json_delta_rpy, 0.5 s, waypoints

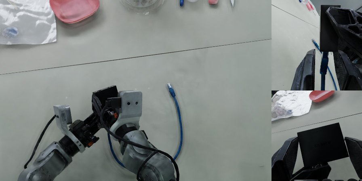R 384 -5 103, 89 33 -30, 19 -89 -42, 64. L 356 1 82, 67 -74 -6, -43 -45 78, 23. Camera 94 -49 746, 42 -3 -91, -8 -100 0

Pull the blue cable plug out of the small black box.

{"right": {"position": {"x": 0.1, "y": -0.5, "z": -0.2}, "rotation": {"roll": -0.1, "pitch": 0.1, "yaw": -0.2}, "grip": 0.28}, "left": {"position": {"x": 0.0, "y": -0.7, "z": 0.9}, "rotation": {"roll": 0.1, "pitch": -0.5, "yaw": -0.5}, "grip": 0.00}}
